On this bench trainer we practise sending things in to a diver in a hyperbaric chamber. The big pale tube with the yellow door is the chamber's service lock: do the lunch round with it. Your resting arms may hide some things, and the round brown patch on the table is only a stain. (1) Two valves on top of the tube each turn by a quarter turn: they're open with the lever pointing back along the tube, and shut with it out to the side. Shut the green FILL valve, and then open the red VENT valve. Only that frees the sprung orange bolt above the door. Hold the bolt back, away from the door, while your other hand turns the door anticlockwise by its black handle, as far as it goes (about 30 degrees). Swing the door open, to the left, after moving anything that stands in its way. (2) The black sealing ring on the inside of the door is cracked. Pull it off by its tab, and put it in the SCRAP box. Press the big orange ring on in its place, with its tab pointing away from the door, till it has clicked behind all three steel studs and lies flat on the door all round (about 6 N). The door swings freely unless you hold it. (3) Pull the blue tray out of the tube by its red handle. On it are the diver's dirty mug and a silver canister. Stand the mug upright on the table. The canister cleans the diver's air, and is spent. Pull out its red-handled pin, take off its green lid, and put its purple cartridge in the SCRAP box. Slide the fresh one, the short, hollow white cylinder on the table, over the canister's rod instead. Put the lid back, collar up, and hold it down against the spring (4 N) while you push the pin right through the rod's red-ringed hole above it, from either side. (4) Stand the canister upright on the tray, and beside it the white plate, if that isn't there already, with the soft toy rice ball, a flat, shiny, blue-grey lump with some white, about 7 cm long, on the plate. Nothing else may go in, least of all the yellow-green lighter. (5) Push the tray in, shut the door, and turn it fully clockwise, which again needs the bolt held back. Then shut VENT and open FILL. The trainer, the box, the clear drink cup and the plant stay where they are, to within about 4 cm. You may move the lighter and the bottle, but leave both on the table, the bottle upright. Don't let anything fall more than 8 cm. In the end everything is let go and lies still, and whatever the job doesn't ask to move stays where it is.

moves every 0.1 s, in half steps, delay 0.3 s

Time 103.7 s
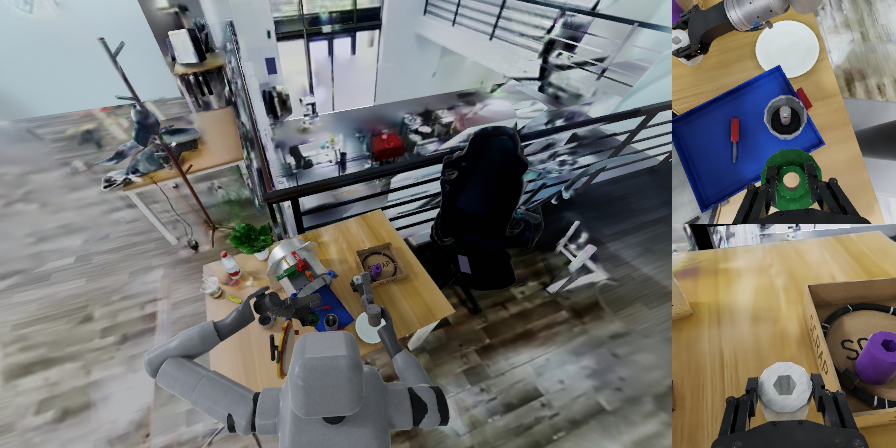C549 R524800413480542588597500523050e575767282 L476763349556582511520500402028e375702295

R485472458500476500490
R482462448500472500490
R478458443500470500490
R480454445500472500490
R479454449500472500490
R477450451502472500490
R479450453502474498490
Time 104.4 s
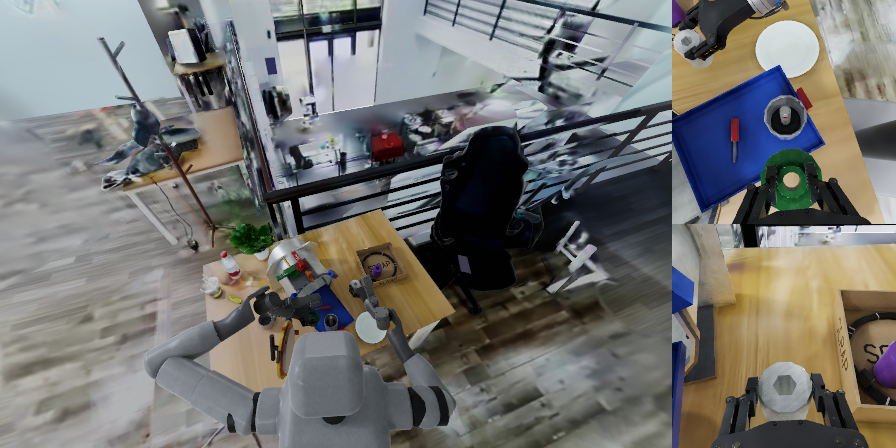C549 R519792402461543582590500543050e586763278 L476763349556582511520500402028e375702295

R477450453500474498490
R475448453500474500490
R475444455502474500490e524480501
R475442457502474500490e522482504
R475444457502474500490
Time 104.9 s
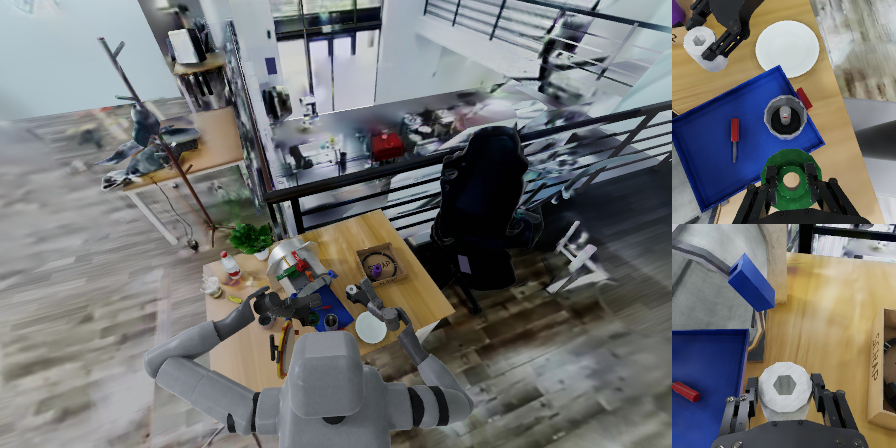C549 R513780389442543569577501564050e597757277 L476763349556582511520500402028e375702295

R473444457502474498490
R473446457502474498490
R472446459502474500490
R472450459502474500490
R470452459502474500490
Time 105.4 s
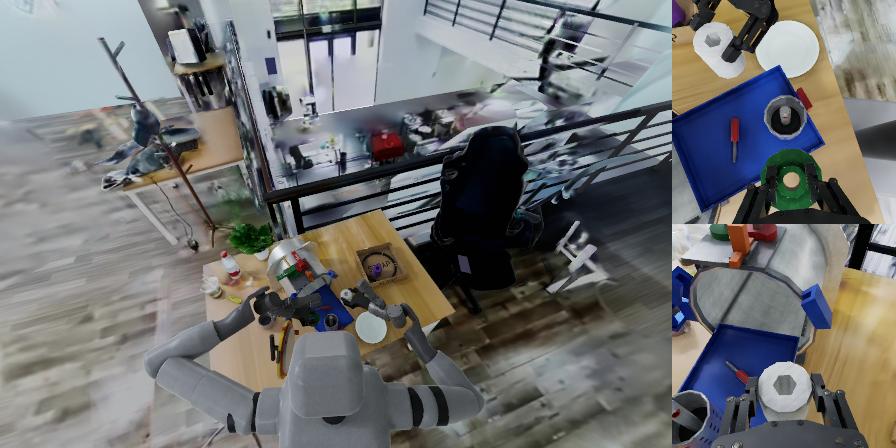C549 R505766377427543553559501581050e603751279 L476763349556582511520500402028e375702295

R467460454502472500490
R465464452502470500490
R463478450500468500490
R463490452500468500490
R468512458502472498490
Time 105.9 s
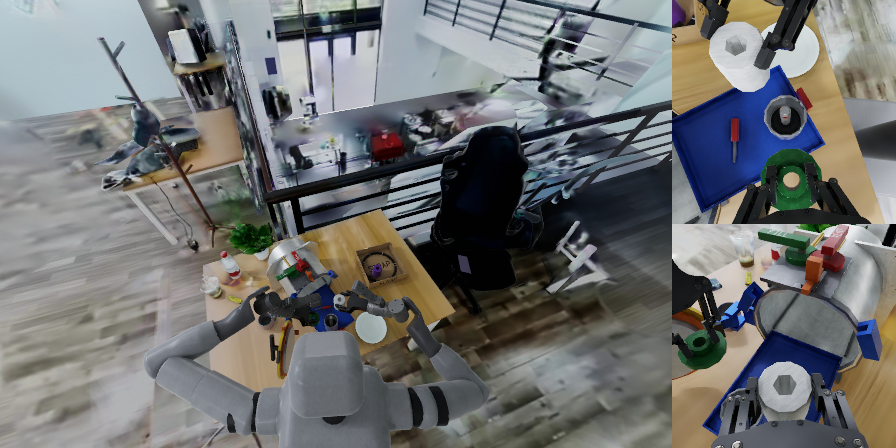C549 R498755365416542534538500593050e607746285 L476763349556582511520500402028e375702295

R472524465502476500490
R482518478500486500490
R494506495
hold
hold
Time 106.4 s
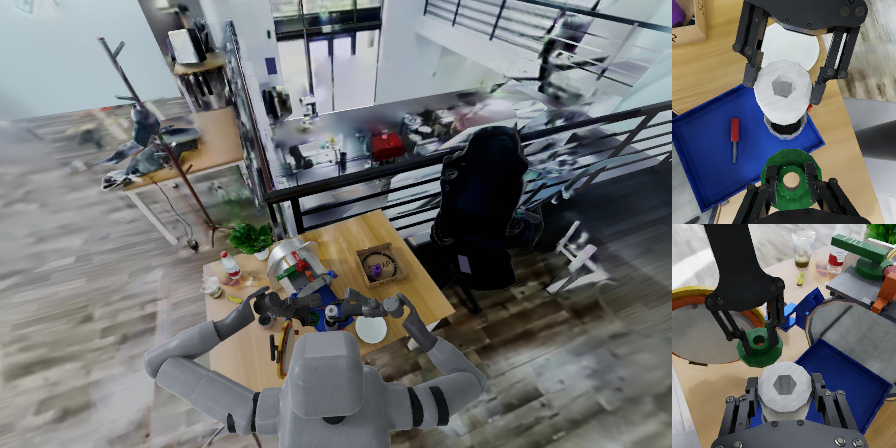C549 R490756353410542513514500599050e606744290 L476763349556582511520500402028e375702295

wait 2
R496506500500500502490
R494516501
R496526500
R498530500
R500544498
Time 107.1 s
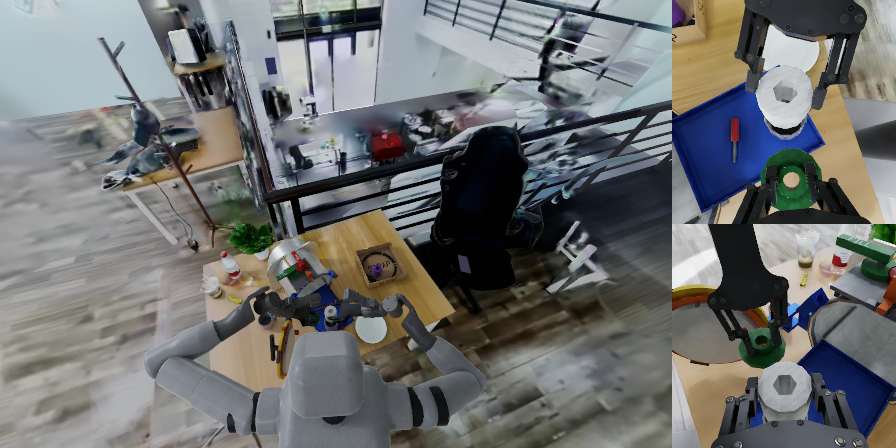C549 R489757353410542512513499599050e606745290 L476763349556582511520500402028e375702295

R500556498
R500564498
R500564498
R500562498
R500558498
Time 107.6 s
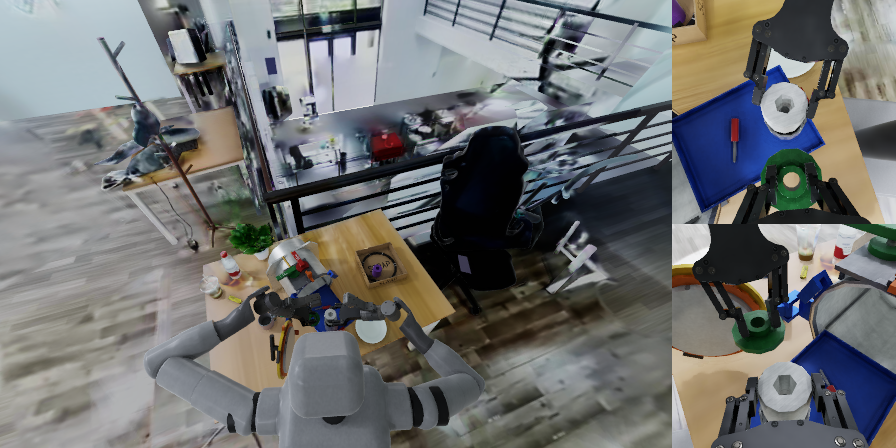C549 R489767353410542512513499599050e605747288 L476763349556582511520500402028e375702295

R500534498
R500512498e493510491
Re495508493
hold
hold
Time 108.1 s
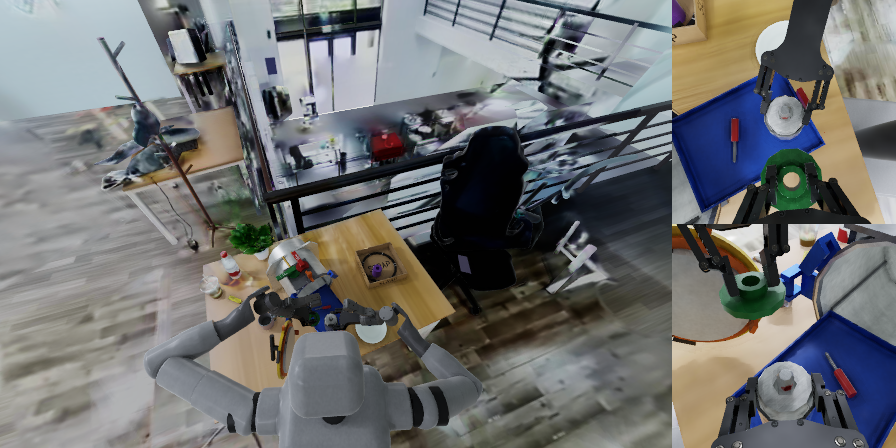C549 R489779353410542512513500599050e603749287 L476763349556582511520500402028e375702295

hold
R500500500500500502517 L516504504
R500500500500500502517 L531506507
R500500500498500500514 L543508509
L549510509
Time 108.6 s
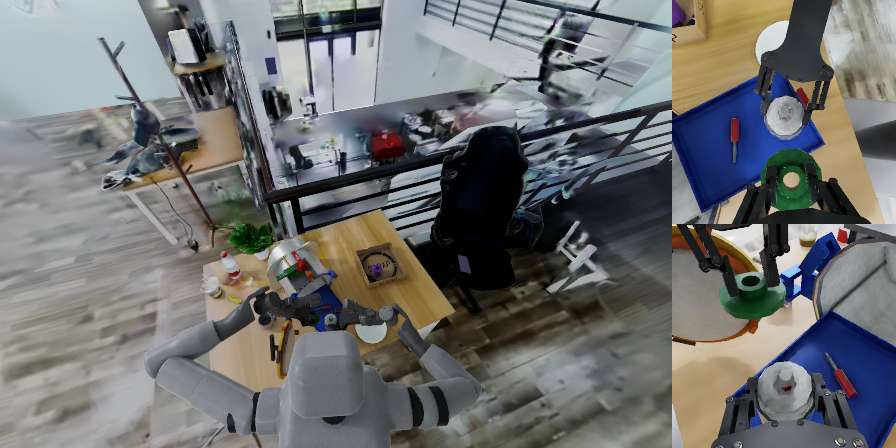C549 R489779353410542512513500599050e603750286 L477763349556582512520500402028e376702296

R525488497 L551510510
R549476493 L551510510498502498490
R560484505500498496493 L545510511
R557494514501494494493 L541508511
R536506538501490494482 L524504505e516492520
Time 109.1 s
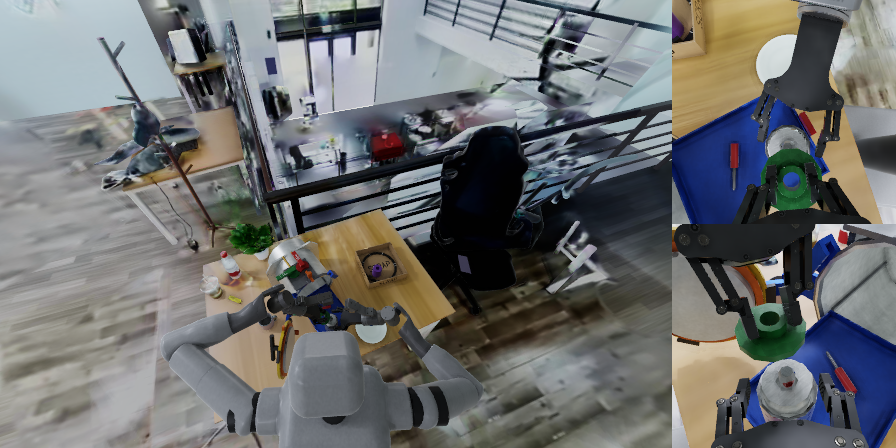C549 R492777353410541511513501599065e604749286 L488765351556582511520500402028e381703306

R516514556499490492485 L508502501e505486507
R499516562501490492480 L498502504
R493514564501490494487
R485520559500490496489
R480528554500490498495
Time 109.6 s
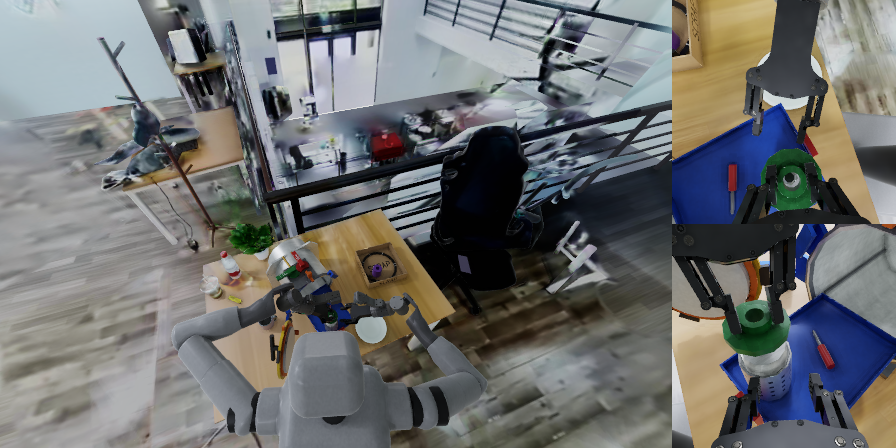C549 R501778359411546504505501600043e605745291 L495767353557581511519499402028e386703312

R475538546500490500500
R473544541502490502500
R473548529502490502500
R473552523500490502500
R485530512500494502500e473494529 Le500488500
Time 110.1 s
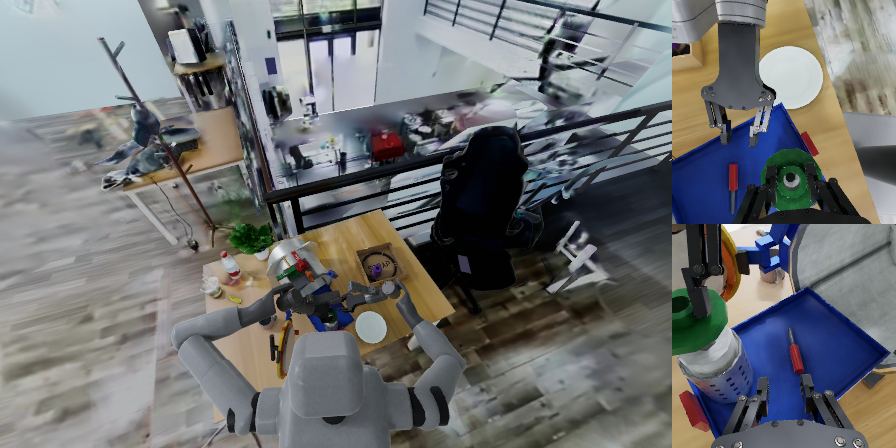C549 R496786372412548496495501600030e594748305 L495767353557581511519499402028e386703312

R495508506e496490514 Le500488500
R504500504
hold
hold
hold
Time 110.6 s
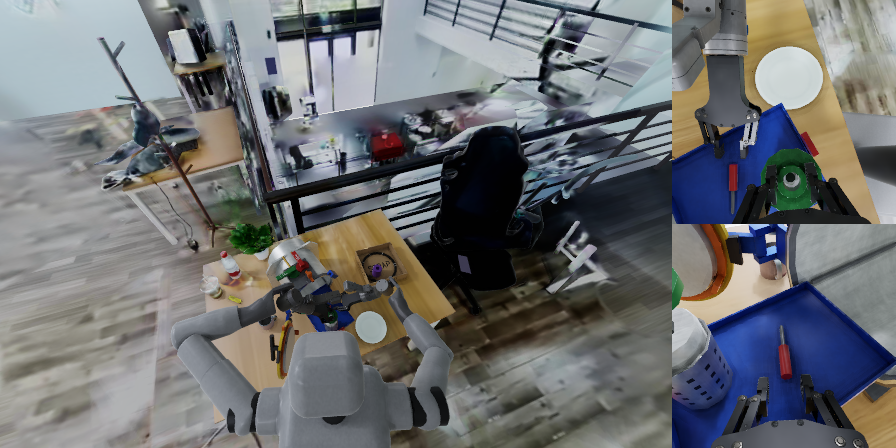C549 R492794376412546491490500599030e586748312 L495767353557581511519499402028e386702312

hold
R490506501500498500500 L500502502
R478514500 L500504502
R470516497500496500500 L500514502
R470516497 L500522500
R472516497500496500500e482492518 L500526498
R472516497e482490520 L500526498
R484510498500496498470 L498528498
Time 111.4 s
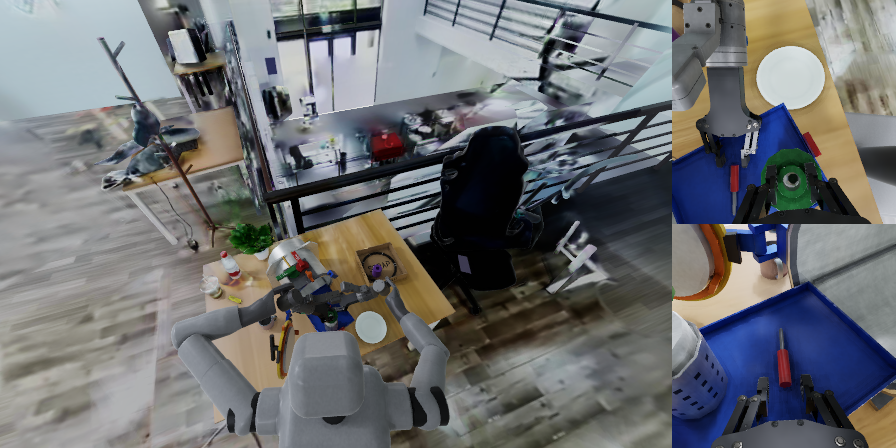C549 R488796376412547490488500599030e583748314 L495768354557581511519500402028e386702313

R492502499500498500470 L498532498
R498500500500500500482 L500532500
R500500500500500500489 L500532498
R500500498500500500489 L498522498
R500500498500500500489e503492506 L496512498
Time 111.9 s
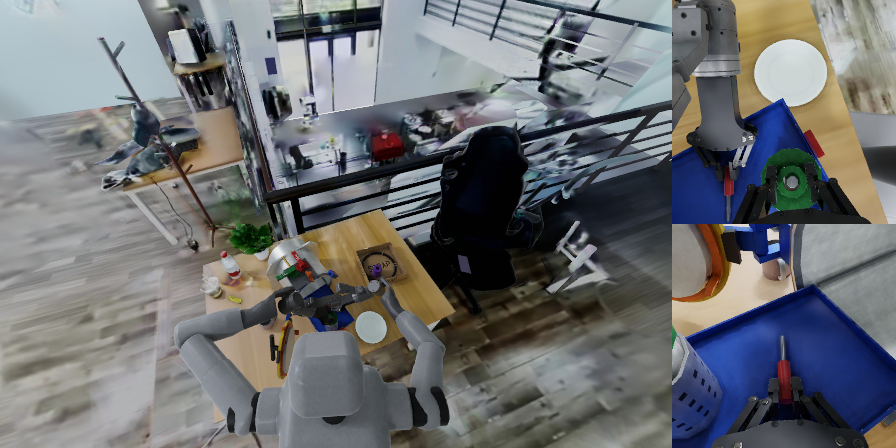C549 R484799375412547488486500599011e580747316 L495775353557581511519500402028e387705313

R502476498e518486504 L498506498
R506452497 L498506498
R525450491512498501490 L496506498
R544460483520496504490 L496506498
R555472476520498504490 L498506498
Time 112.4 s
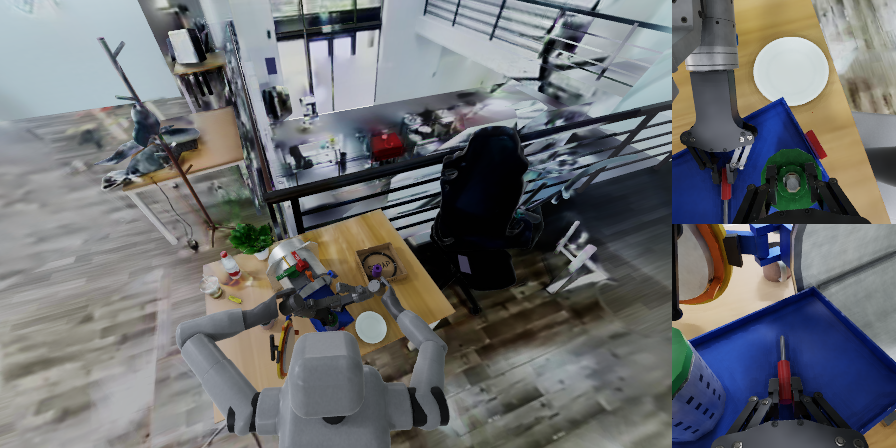C549 R484796375412547488487501599011e583746316 L495777354558581511519500402028e387706313

R553472474520498504490 L498504498
R551470473519498506490 L496504498
R551470475521498508490 L496504498
R551470473521498508490 L498504498
R551470471519498510490 L498504498
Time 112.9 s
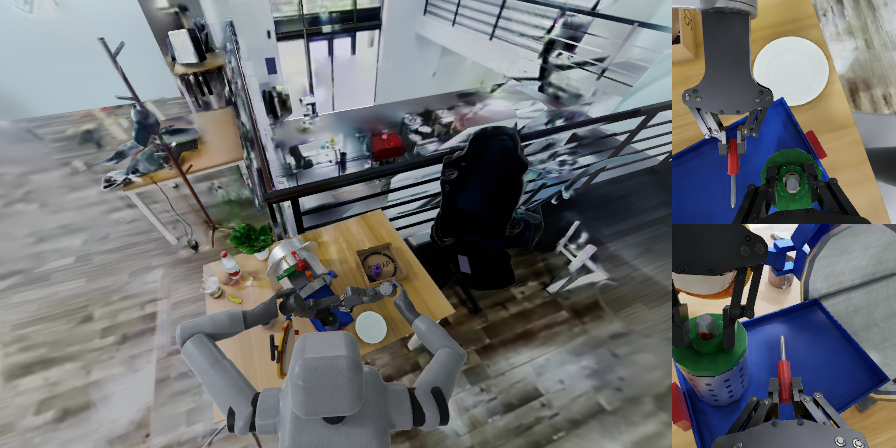C549 R496786370411545493485484597011e596742308 L495778354558581511519500402028e387706313

R548472467521496510490 L496504498
R546476465521496510490 L496504498
R538486462519494508490 L498504498
R533494459517492506490 L498504498
R517500474510494503490 L496504498
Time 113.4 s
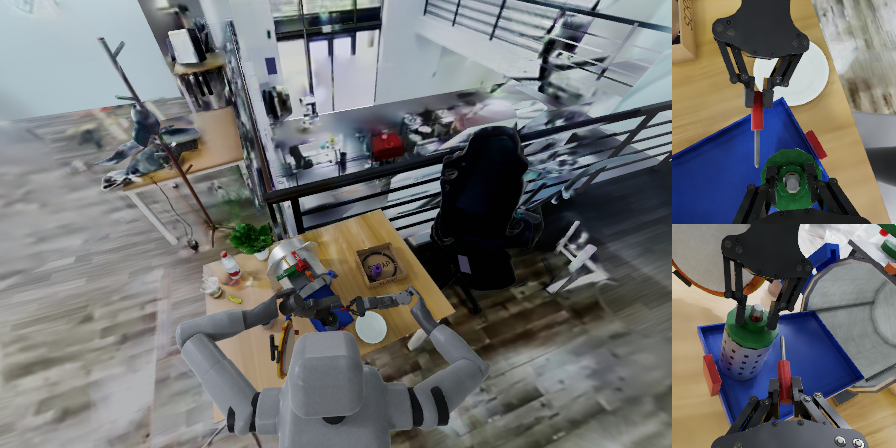C549 R508777364407537499484463592011e608738297 L495778354558581511519500402028e387706313

R505502490 L496504498
L498504498
L498504498
L496504498
L496504498
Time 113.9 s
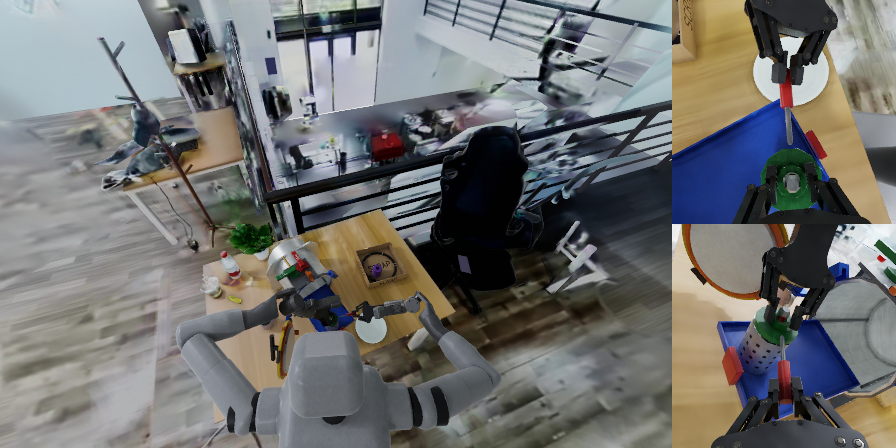C549 R513776358406534499482454587011e613735291 L495778354558581511519500402028e387706313

L498504498
L498504498
L496504498
L496504498
L498504498
L498504498
L496504498
R490500497500506500490 L496504498
R481498492500510500490 L498504498
R477498485500508500490 L498504498
R477498489 L496504498
R479500492 L496504498
R478500496 L498504498
R473502493 L498504498
R469500493 L496504498
